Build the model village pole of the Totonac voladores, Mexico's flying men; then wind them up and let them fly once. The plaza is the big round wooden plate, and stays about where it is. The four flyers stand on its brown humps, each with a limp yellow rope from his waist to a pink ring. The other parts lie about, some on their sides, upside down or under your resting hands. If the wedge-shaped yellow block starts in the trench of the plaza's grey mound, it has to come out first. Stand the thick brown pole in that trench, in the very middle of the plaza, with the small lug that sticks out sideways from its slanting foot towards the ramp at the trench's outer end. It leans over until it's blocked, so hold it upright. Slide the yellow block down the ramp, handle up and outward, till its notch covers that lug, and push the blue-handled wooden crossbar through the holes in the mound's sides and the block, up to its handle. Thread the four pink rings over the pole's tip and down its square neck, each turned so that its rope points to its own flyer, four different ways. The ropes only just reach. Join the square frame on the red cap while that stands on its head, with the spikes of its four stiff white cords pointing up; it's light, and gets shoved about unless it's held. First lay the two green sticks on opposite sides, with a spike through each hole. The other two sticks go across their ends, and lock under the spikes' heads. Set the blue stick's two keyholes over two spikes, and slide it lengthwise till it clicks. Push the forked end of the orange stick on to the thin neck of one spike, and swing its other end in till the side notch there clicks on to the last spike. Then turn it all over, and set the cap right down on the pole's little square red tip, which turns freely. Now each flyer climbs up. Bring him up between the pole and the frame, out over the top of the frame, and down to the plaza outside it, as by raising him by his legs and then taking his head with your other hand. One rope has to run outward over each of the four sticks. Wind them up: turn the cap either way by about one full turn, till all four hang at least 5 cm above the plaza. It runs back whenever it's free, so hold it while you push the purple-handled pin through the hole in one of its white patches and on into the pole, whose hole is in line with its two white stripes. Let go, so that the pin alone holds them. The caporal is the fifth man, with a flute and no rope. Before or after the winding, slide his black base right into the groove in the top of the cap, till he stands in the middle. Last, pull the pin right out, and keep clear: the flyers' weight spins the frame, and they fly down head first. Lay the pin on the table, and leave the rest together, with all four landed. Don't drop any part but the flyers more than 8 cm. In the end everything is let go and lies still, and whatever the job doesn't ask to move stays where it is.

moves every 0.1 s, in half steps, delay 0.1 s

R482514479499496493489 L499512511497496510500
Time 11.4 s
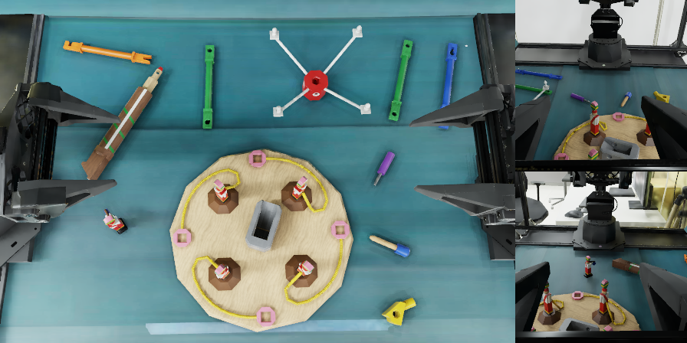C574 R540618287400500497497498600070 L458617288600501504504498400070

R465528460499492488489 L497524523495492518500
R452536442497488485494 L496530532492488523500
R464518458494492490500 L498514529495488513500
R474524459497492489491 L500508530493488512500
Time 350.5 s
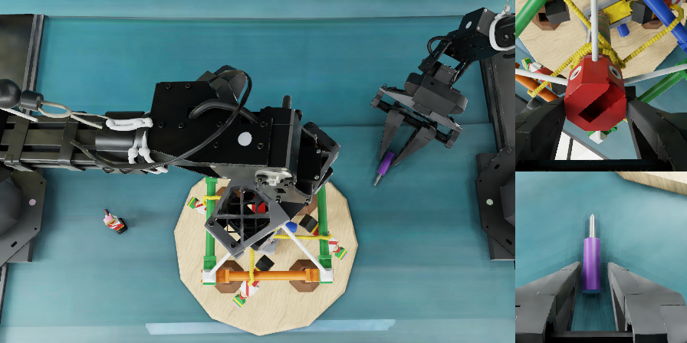C574 R555693308459559430413500550016 L501631275499600499569501572042

R503504499498500499494
R503504499501500498494
R502504501501500498494
R503504499
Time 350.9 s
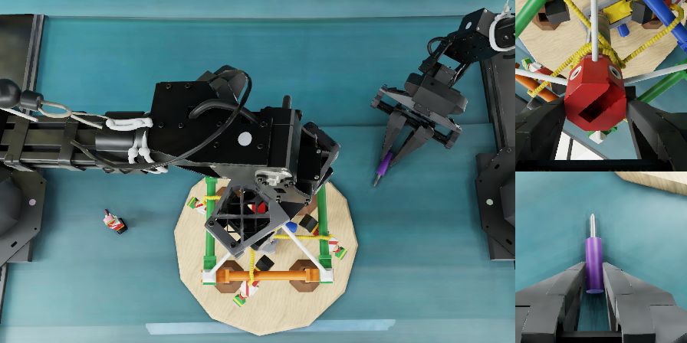C574 R555693308459559430414500551012 L501631275499600499569501572042

hold
R501474498498502499490
R503444495
R499414481495514497490
R497400469489526494490
R493400458485532494490
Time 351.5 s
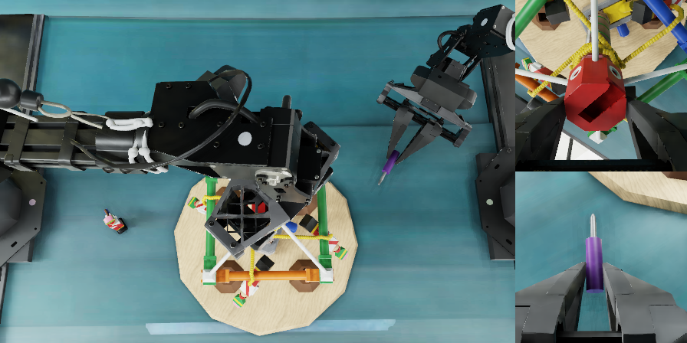C574 R556684306457558431417504555012 L501631275499600499569501572042

R492402452482534495490
R492402452482536495490
R492402452482536495490
R492402452482536495490
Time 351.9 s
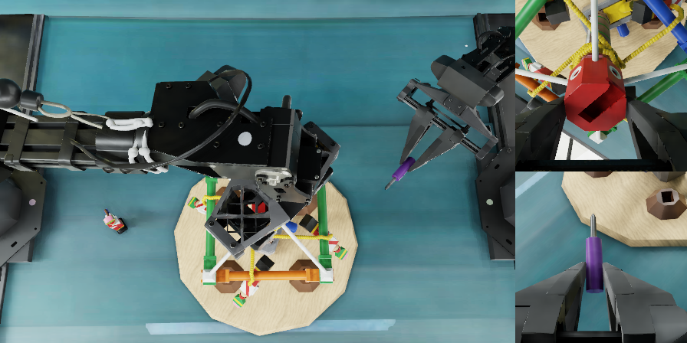C574 R555667297445554436432516571012 L501631275499600499569501572042

R490404451482534495490
R490404451484534496490
R490404451482534495490
R484408455484536496490
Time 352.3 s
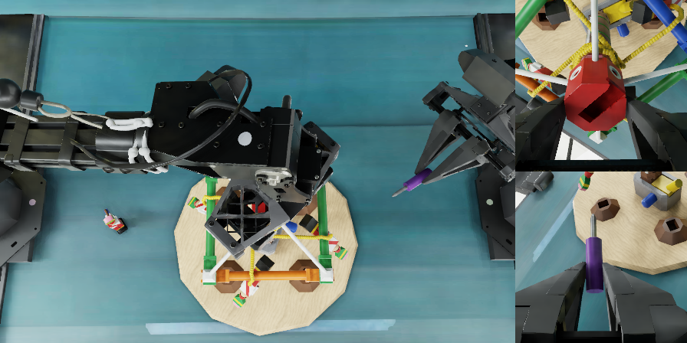C574 R555651288435551444451528582012 L501631275499600499569501572042

R477412458483536498490
R452436467485532499490
R427454476487530500490
R430468487491524500490
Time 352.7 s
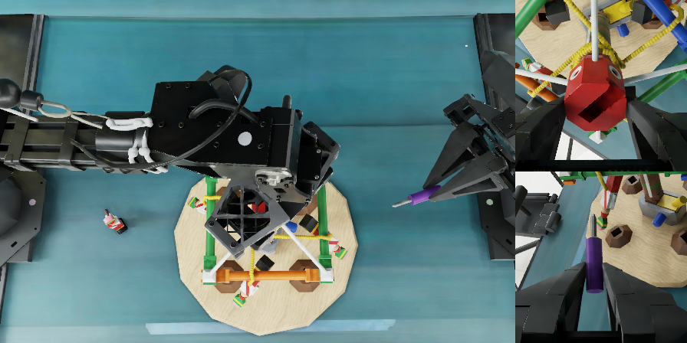C574 R551640280427549453471540587012 L501631275499600499569501572042

R424472489489526499490
R417474494488530498490
R423476490491524500490
R430476491493518501490
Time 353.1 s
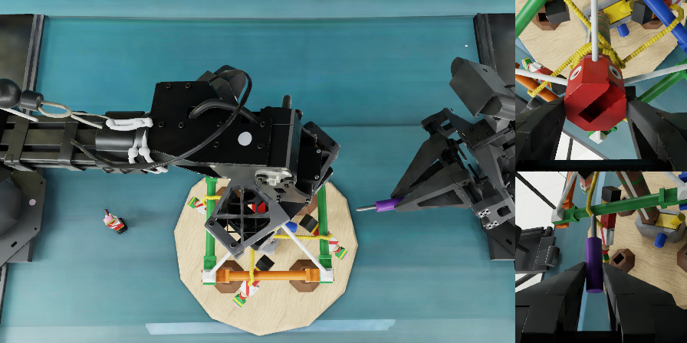C574 R539638276422549461486548587012 L501631275499600499569501572042

R437476495495516502490
R443476496496514503490
R450478496498510504490
R458478498498508504490
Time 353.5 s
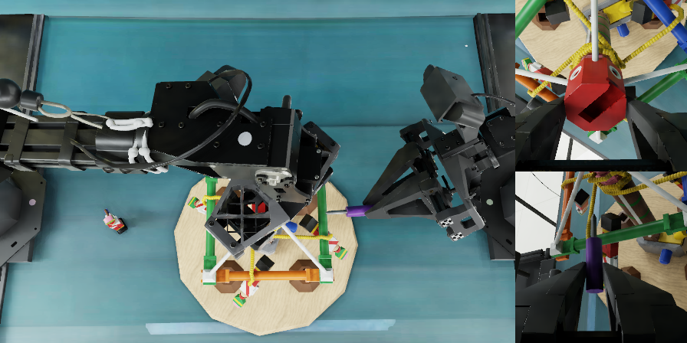C574 R531638274421550465495551586012 L501631275499600499569501572042

R463480501498506504490
R467478502500504504490
R470478502501502507490
R472478501499502506490
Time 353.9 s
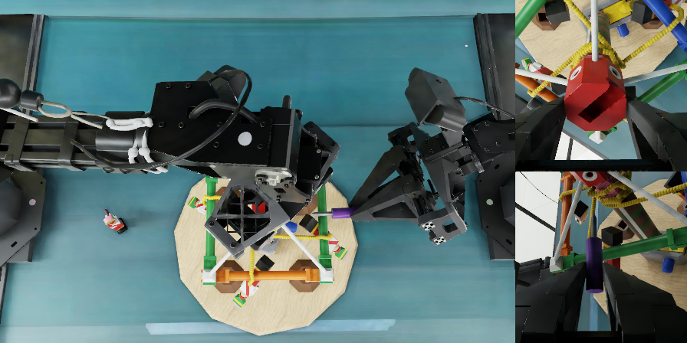C574 R526638274420550467497552585012 L501631275499600499569501572042

R473480499
R475478500
R477478501502500505490
R478478502503500506490
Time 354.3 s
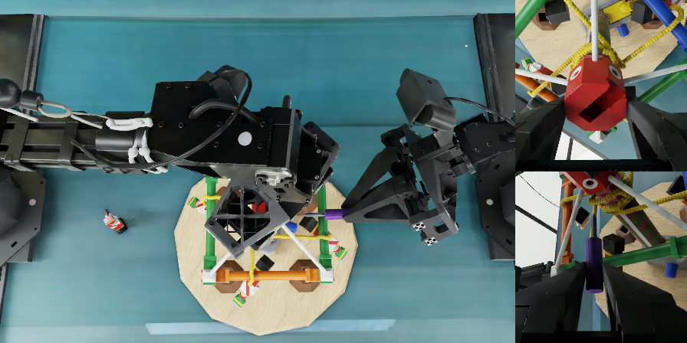C574 R524638273420550467498553585012 L501631275499600499569501572042

R483478502503500506490
R486480501502500505490
R486480501502502505490
R486478501502500505490
R487480502
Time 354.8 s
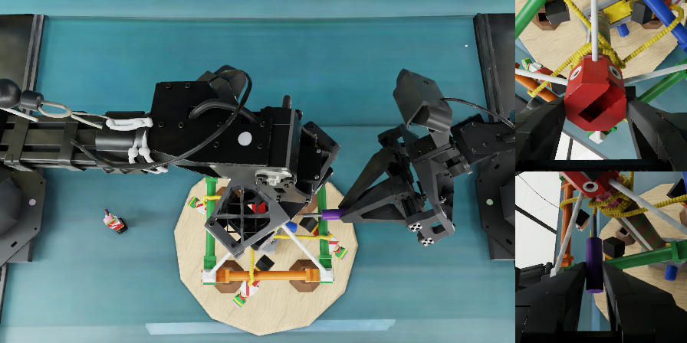C574 R523637273420550467497552585012 L501631275499600499569501572042

R490484501
R494492503
R496496503
R498498504
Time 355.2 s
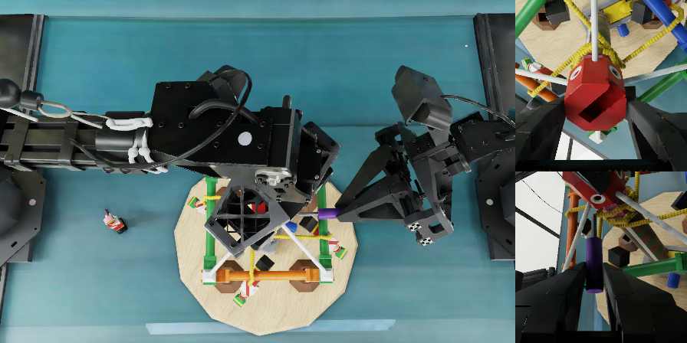C574 R522635273419549467496552585012 L501631275499600499569501572042

R498498504
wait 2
R495498504500504500490
R490498506500506500490
R488498505499506502490
R493498501
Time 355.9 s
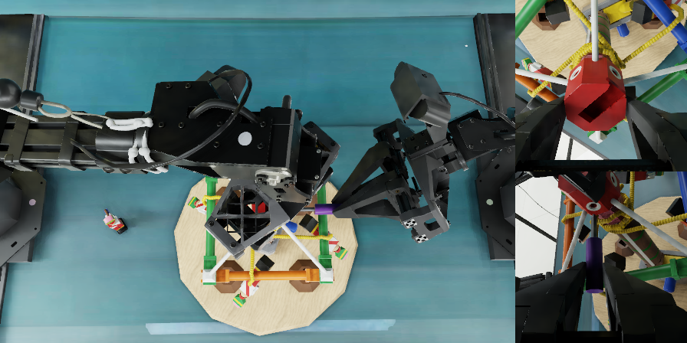C574 R521635274418548469498552586012 L501631275499600499569501572042

hold
R501500494
R501500494
R501498494
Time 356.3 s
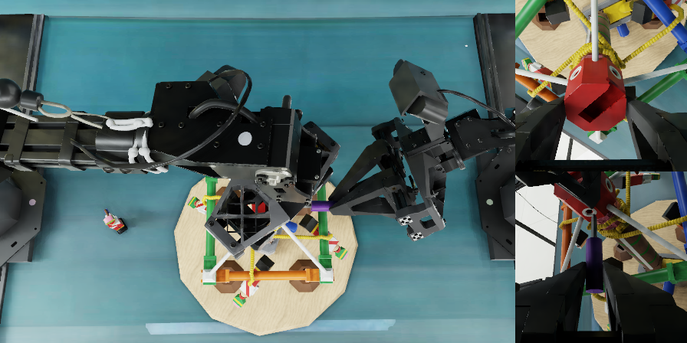C574 R520635275417548470499552585012 L501631275499600499569501572042

R500500496
hold
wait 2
R503492504
R503484511501500503490
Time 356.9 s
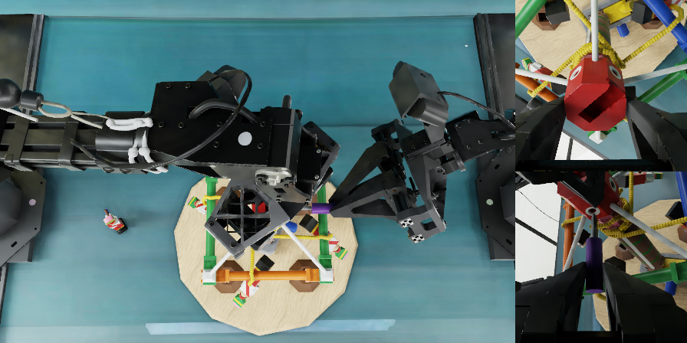C574 R520635274418548469498552585012 L501631275499600499569501572042

R503486511
R502490513
R501496503
R499502497501500498490
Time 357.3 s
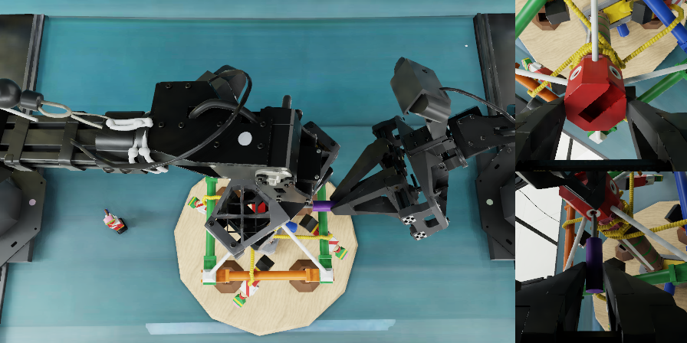C574 R520634275418547469498552585012 L501631275499600499569501572042

R499508493
R501508494499498497490
R500506496
hold
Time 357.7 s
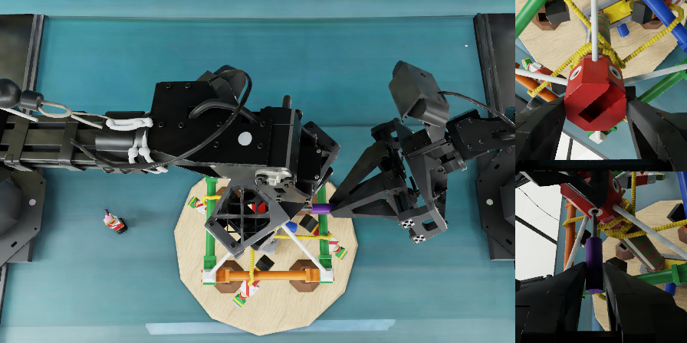C574 R520634274418548469497551586012 L501631275499600499569501572042

hold
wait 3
R496502503
R489502503499502497490
R485500503
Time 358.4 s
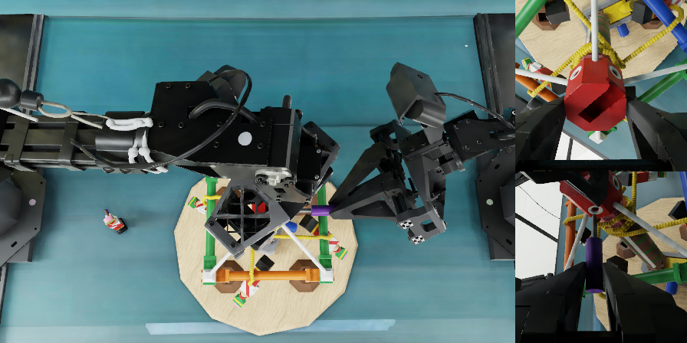C574 R520635274419549468498552585012 L501631275499600499569501572042

R483498502
R487496502
R486498501
R486500501
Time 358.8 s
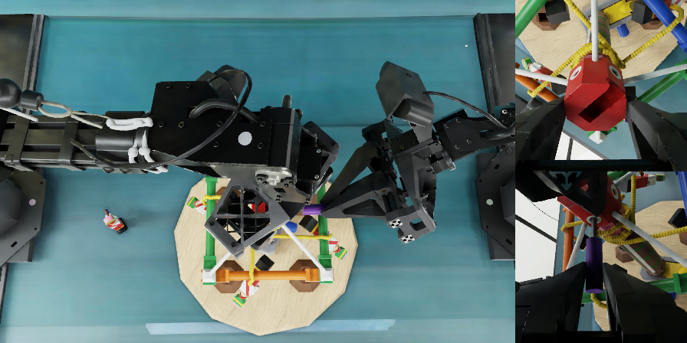C574 R517635274419549468498552585012 L501631275499600499569501572042

R487500502
R487500500
R486500501
R488500501
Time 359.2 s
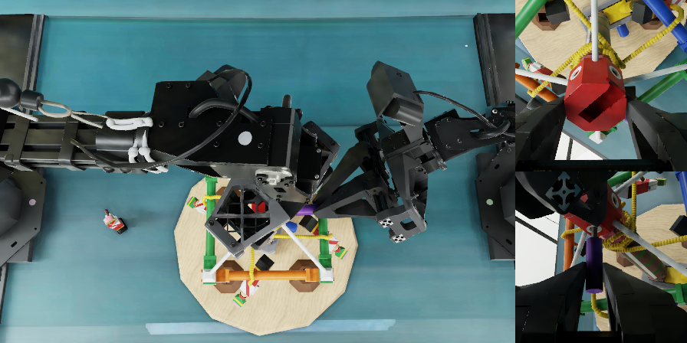C574 R515635274419549468499552585012 L501631275499600499569501572042

R487500502
R486500501
R487500502
R492500502
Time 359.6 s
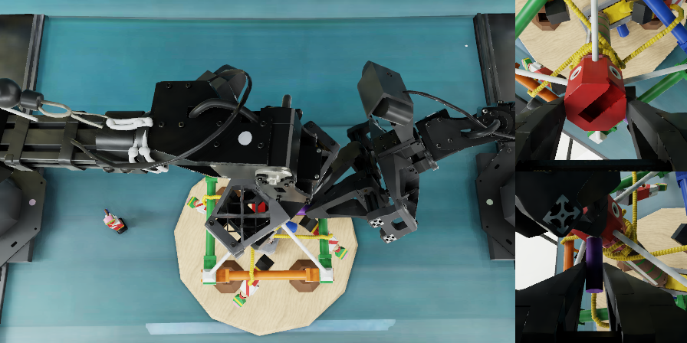C574 R513635274419549468499552585012 L501631275499600499569501572042

hold
R500500500
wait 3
R500500500500500500522
R500500500500500500522
R500500500500500500516
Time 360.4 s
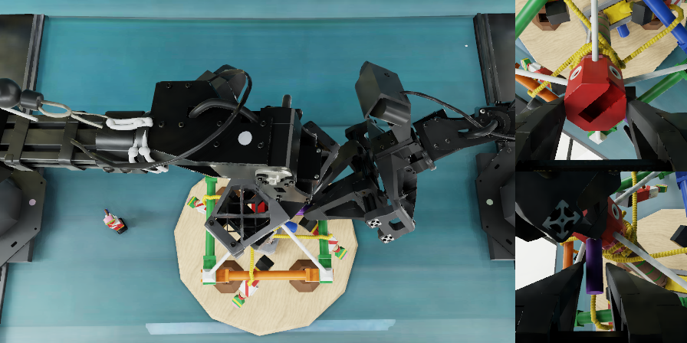C574 R512635274419549468498552585024 L501631275499600499569501572042

hold
hold
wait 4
R522488505
R546480511
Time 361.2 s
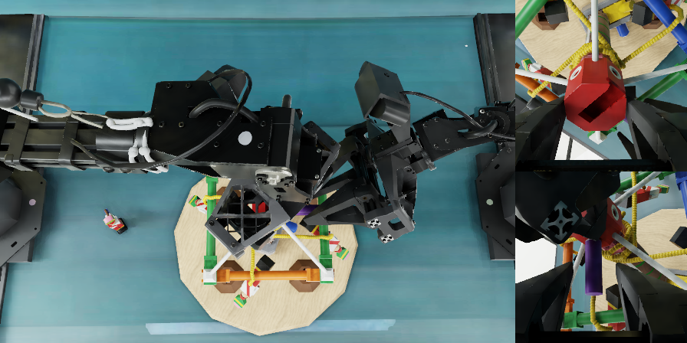C574 R512635274419549468498552585033 L501631275499600499569501572042

R566470513504502500500 L500500500500502500521
R574468515510506499500 L500500500500500500521
R551480507510504499500 L499498497498500499514
R522488496519506499500
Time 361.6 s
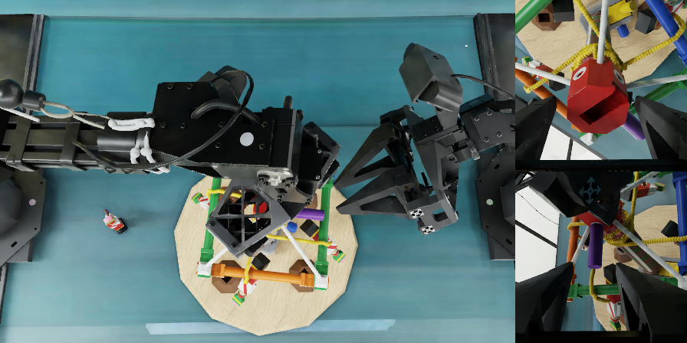C574 R522628276418549472500550587033 L501631275499600499569501572061

R506498489517506498500
R498486483522506501500 L498496499
R494480490520506504500 L499496502
R492476489527508505500 L499464502499498490500
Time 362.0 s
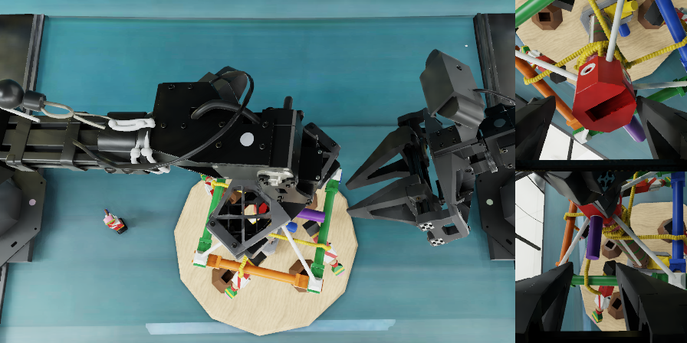C574 R524627275418553481506542591033 L501631275499600499569502572062

R491474488529510505500 L502434501497496480500
R491476484532508504500 L502420501497494476500
R484486480538510502500 L472440505507508479495
R481492481542514502500 L442470507518520487495
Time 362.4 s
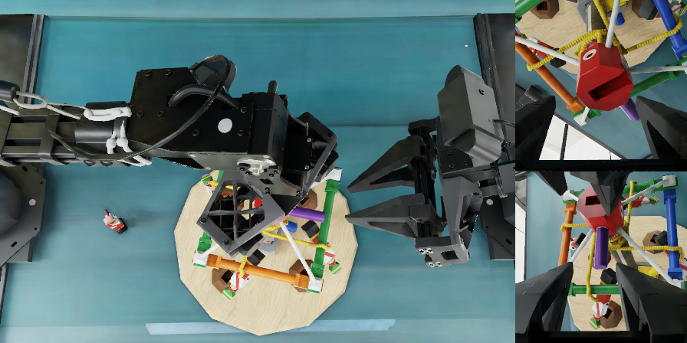C574 R523624273416554495513529595033 L500624275506600498569497573061

R485494485533510502500 L452488504516518495500
R485502481533510502500 L446498496519522499494
R481512481536516501500 L433508498524528502495
R485510481527510501500 L449502497517522498500
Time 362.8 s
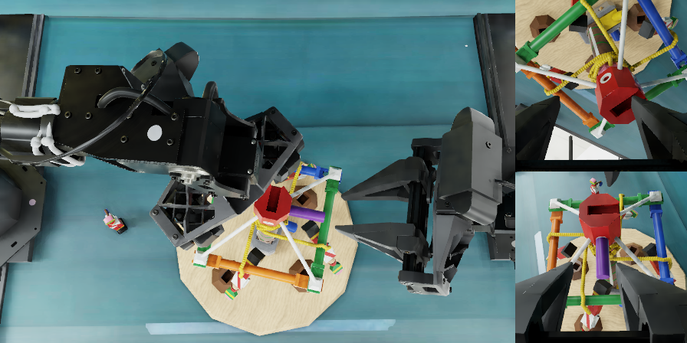C574 R520624271416553513522511597033 L491623277509599508576488564054

R492502489515504501500 L446506498519524499500
R495498502505502503500 L436512501525528500500
R495498504 L425520500530534500492
R496498503 L427528497530536500492
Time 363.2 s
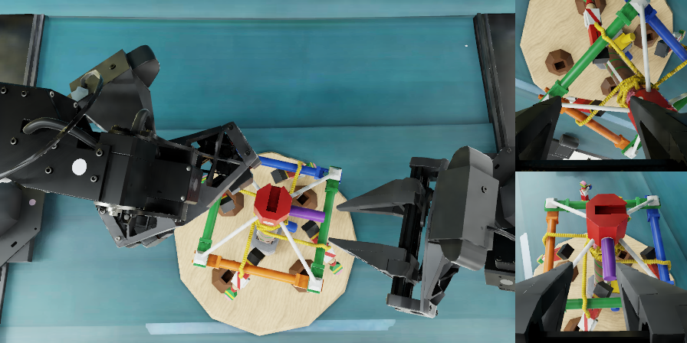C574 R519624268416552519524503597033 L480624278512597519584480550051

R498500504 L431540497531534501493
L436548497531534501500
L462534495522524501500
L463536496522524501500
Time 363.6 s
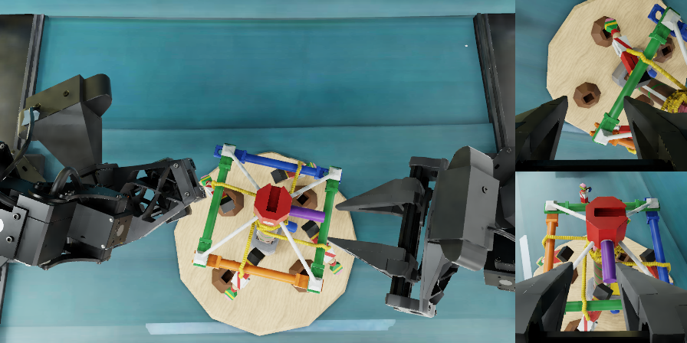C574 R519624269416551519524502597033 L468630277517593532592473529042

L453546499526528503500
L464536494520524502500
L463540493522524501495
L455548499527528501495
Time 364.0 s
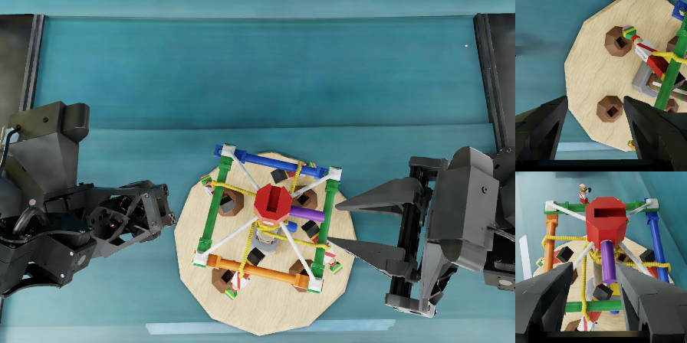C574 R519624269416551520524502597033 L461636277521589541595471514041

L466538495521522502500
L464538494521524502500
L455546499526526503500
L466536495521522502500
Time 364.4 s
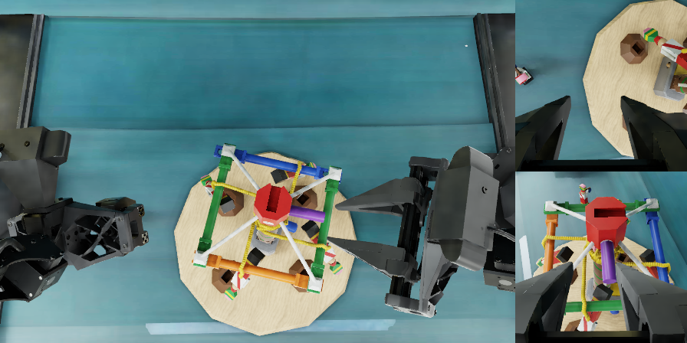C574 R519624269416551520524502597033 L453642277527584548596471498038

L464538494522524501500
L455546499527528501500
L466536495522524501500
L464540494524526502494
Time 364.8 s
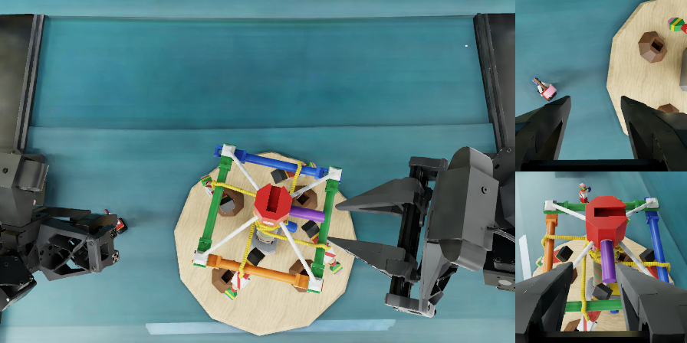C574 R519624269416551520524502597033 L445649276534578553594472481038

L455548499529528502494
L466536495523522503500
L463538496524524502500
L453546502530526503500
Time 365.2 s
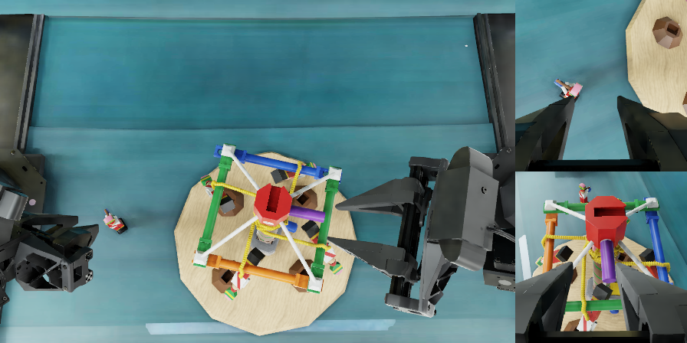C574 R519624269416551520524502597033 L438655275541572556591475466032

L465536497524524502500
L468540496526526503500
L466550500531526501500
L472564494537534504500
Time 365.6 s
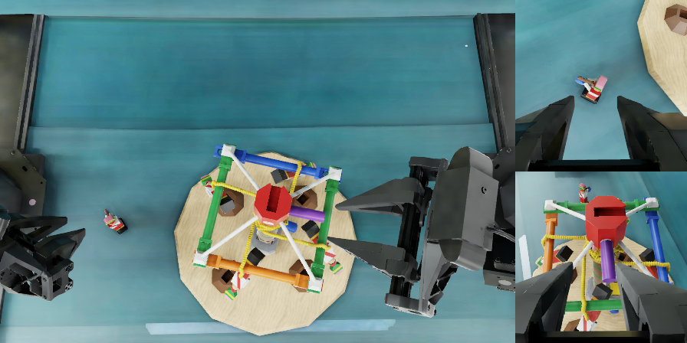C574 R519624269416551520524502597033 L432662275549565558585479452032

L481568492538536502500
L498566495535532503495
L509560496530528503495
L513550498526522503500
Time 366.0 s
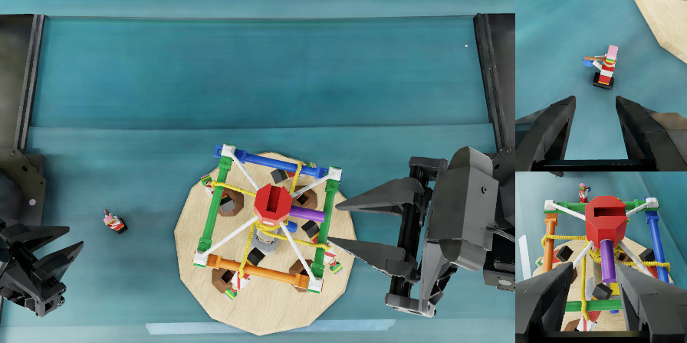C574 R519624269416551520524502597033 L429673272559555559575490434029

L509538500521518500500
L510528507516514500500
L511522513513510500500
L510518515512506502500
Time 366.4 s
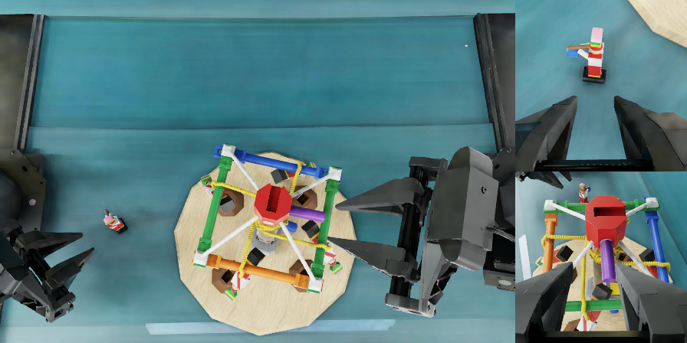C574 R519624269416551520524502597033 L431680270565551557568494427028

L510516519511504501500
L510514519511502501500
L507514520511502501500
L507516520511502501500
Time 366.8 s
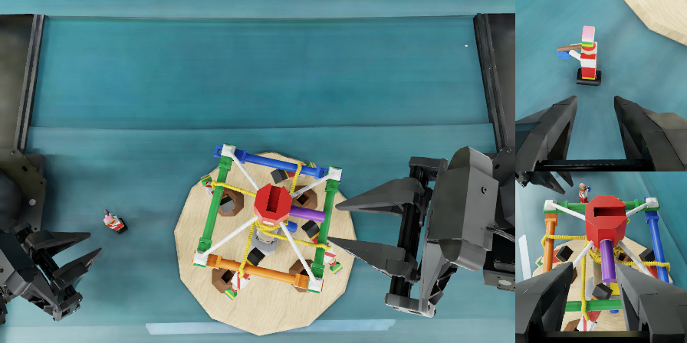C574 R519624269416551520524502597033 L433682271566550556566496425028

L504512518511502501500
L502506517509502500500
L500504513509500500500
L499502515508500502500
